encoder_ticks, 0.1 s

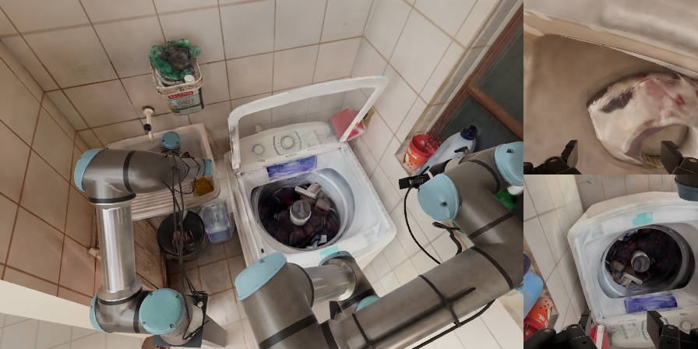R joints 27 -129 108 -77 -65 -69, 323 -395 1084, 43 7 -90, -15 99 1, 62. L joints 89 -46 98 -155 -77 -35, 694 485 602, 22 23 -95, -59 81 5, 87. Camera -105 14 1737, 56 2 -83, 4 -100 0
2360,577,3272,1171,1303,1261,62,3065,1522,3165,282,1173,1652,87

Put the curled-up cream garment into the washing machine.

2360,577,3272,1171,1303,1261,62,3074,1560,3127,289,1171,1661,88
